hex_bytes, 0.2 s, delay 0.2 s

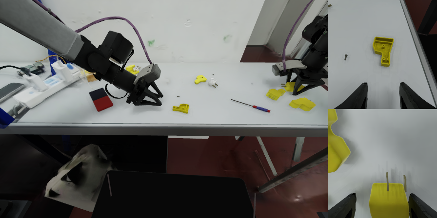R 485 322 412, 0 100 -1, 23 1 97, 55. L -23 296 328, 83 56 -10, -11 -1 -99, 34. Camera 338, -1 72 69, 100 2 0

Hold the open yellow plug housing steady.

8837ED71680281D8015E08008047FB8008008009FE
